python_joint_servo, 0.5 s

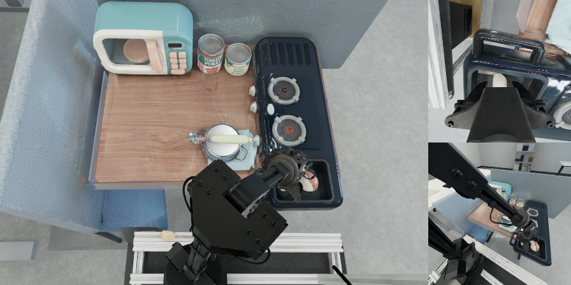R joints -46 9 40 -9 30 -140, 184 -216 39, 3 -23 -97, 98 20 -1, 37. Camera -3 -3 732, 38 -5 -92, -1 -100 5
arm.servo_j([-0.800, 0.151, 0.706, -0.153, 0.518, -2.448])
arm.gripper.move(0.037)

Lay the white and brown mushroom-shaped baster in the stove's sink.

arm.servo_j([-0.770, -0.059, 0.640, -0.109, 0.757, -2.468])
arm.gripper.move(0.038)
